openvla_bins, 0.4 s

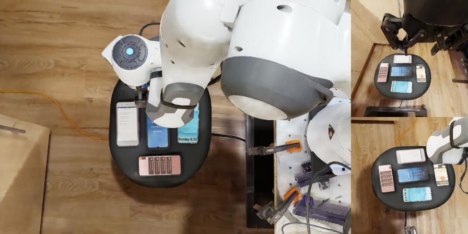R -92 -93 1077, -2 10 100, -3 -100 9, 80. Camera 856, 0 -12 -99

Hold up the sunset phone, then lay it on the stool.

128 129 128 129 128 128 231
